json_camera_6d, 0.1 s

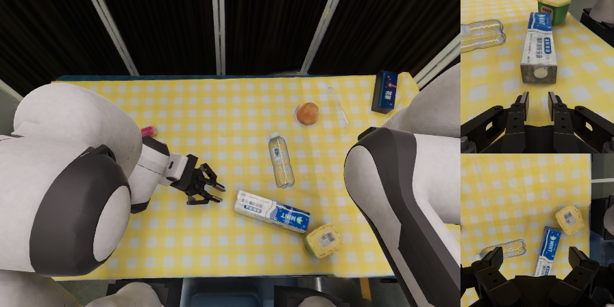R 270 49 568, -2 38 92, -10 92 -38, 85. L -38 122 821, 78 44 43, -29 88 -37, 26. Camera 843, 0 -38 -93
{"right": {"position": [0.270, 0.049, 0.568], "rotation": [0.995, 0.099, -0.025, -0.101, 0.918, -0.383], "gripper": 0.085}, "left": {"position": [-0.038, 0.122, 0.821], "rotation": [0.547, -0.167, -0.821, -0.292, 0.881, -0.373], "gripper": 0.026}}

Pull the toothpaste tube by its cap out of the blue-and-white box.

{"right": {"position": [0.270, 0.049, 0.568], "rotation": [0.995, 0.099, -0.025, -0.101, 0.918, -0.383], "gripper": 0.085}, "left": {"position": [-0.034, 0.124, 0.826], "rotation": [0.501, -0.180, -0.847, -0.301, 0.881, -0.365], "gripper": 0.026}}
